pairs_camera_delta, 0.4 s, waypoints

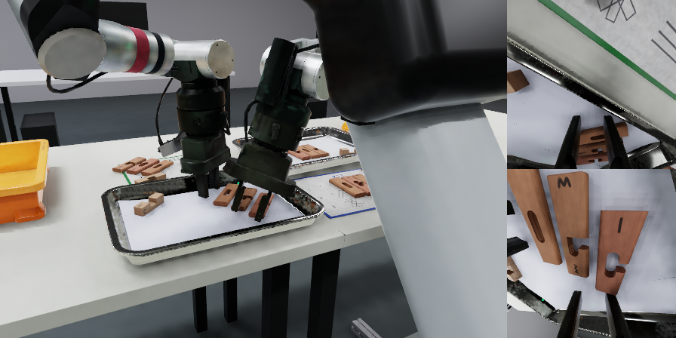R -9 71 664, -32 93 19, 93 34 -11, 29. L -89 39 762, 5 95 32, 45 -31 84, 28. Camera 323, 1 -94 -35

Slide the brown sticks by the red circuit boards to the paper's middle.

R: position x=+0 y=-5 z=+0 rotation rx=+0.0 ry=+0.1 rz=+0.0 grip=-1 | L: position x=+0 y=-1 z=+0 rotation rx=+0.0 ry=+0.1 rz=+0.0
